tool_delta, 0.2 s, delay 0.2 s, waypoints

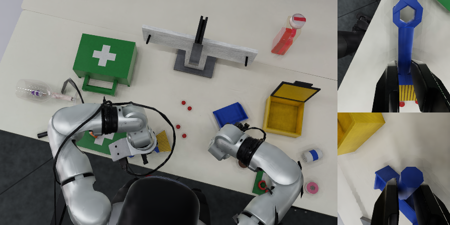R 199 914 196, 45 78 44, -54 63 -57, 14. L -59 907 140, 2 100 0, -33 0 94, 13. Camera 940, 0 97 26, 100 0 0

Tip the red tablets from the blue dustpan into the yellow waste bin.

R502491484496503512486 L490501494509496478487
